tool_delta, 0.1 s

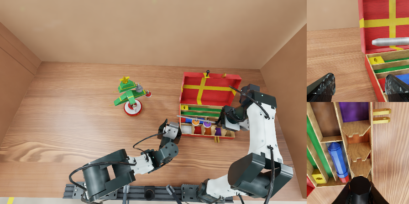R 309 697 236, -22 97 3, -19 -1 -98, 17. L 90 729 250, 29 18 94, 95 0 -30, 48. Camera 862, 0 89 45, 100 1 0

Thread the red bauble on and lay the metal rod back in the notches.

R543496489501501495496 L502458531535502492501
